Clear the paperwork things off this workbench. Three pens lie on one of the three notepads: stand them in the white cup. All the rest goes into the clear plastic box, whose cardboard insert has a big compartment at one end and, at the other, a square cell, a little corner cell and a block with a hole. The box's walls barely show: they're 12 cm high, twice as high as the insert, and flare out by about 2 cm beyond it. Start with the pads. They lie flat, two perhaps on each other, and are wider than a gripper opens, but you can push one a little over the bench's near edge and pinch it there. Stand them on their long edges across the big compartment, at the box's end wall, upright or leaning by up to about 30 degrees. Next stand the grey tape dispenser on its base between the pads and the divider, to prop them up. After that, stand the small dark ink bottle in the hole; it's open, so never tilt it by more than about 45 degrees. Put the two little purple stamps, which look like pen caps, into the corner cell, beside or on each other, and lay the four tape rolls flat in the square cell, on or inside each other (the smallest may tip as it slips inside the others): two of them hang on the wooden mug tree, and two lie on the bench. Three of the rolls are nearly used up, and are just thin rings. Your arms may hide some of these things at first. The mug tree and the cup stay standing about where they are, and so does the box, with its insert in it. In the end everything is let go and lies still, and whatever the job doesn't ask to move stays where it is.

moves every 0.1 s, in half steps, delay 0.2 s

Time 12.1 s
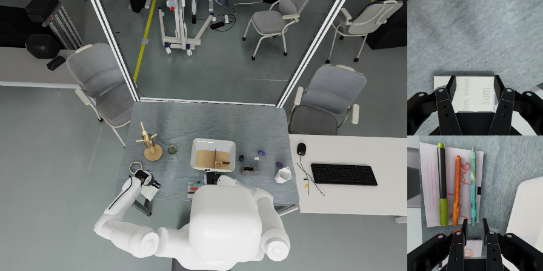C561 R512809339496598517493483598026e574753303 L430813338507599511416500554061e398752275

L497510512
L493522524
L495528528500502500500
L497526526
L499522518
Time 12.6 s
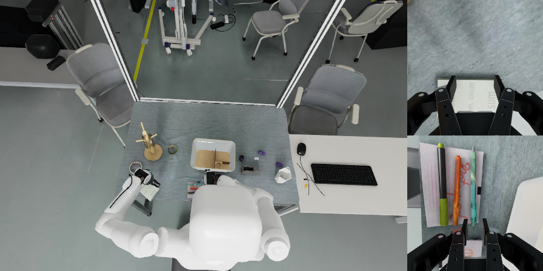C561 R512809339496598517493483598026e574753303 L428817342507599511416500554061e399753277

L500520510
L504518504
L504516502
L504508502
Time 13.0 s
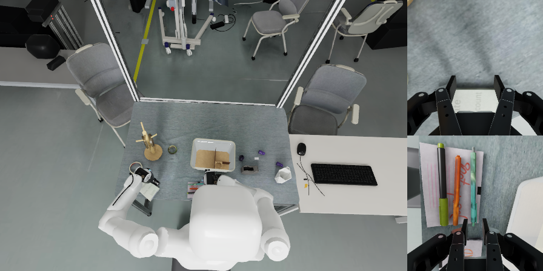C561 R512809339496598517493483598026e574753303 L428821344507599511416500554061e401753279

L504502502
L502500496
L498500490
L493502484
